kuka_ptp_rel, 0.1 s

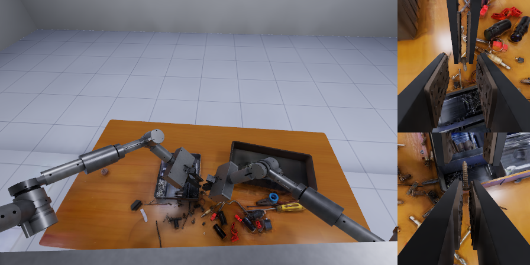R joints 117 -96 -116 -69 50 50 -42, 466 -38 102, 20 56 -80, 94 -35 -1, 5. L joints 44 105 -52 -45 -81 59 83, 479 -5 121, -25 -66 -71, -94 34 1, 23. Torso joints 17. Base. Camera 88 -4 896, 66 -1 -75, -2 -100 -1

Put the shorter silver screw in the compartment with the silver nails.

R: GRIP(0.0)
L: PTP_REL {A1 -0.02, A2 0.34, A3 0.08, A4 0.26, A5 -0.01, A6 -0.15, A7 0.06}
L: GRIP(13.8)
